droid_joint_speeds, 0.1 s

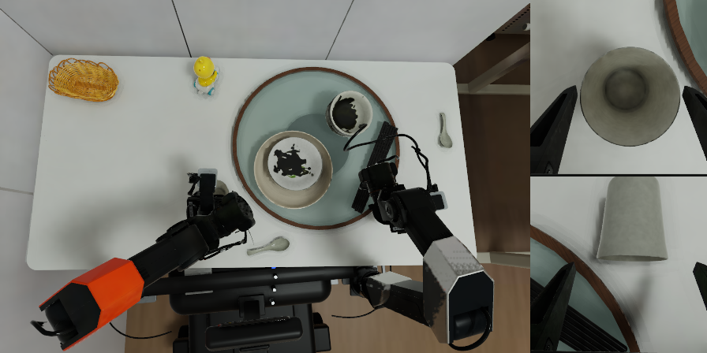R joints 15 94 -56 55 -35 94, 207 -377 74, 10 -57 -82, -99 -17 0, 87. L joints -59 103 -69 35 28 -52, 237 91 87, 57 0 -82, 0 -100 0, 81. Camera 150 7 853, 17 -5 -98, -1 -100 5

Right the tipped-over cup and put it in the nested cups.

[0.00, 0.00, 0.00, 0.00, 0.00, 0.00, 0.01, 0.00, 0.00, 0.00, 0.00, 0.00, 0.00, 0.09]
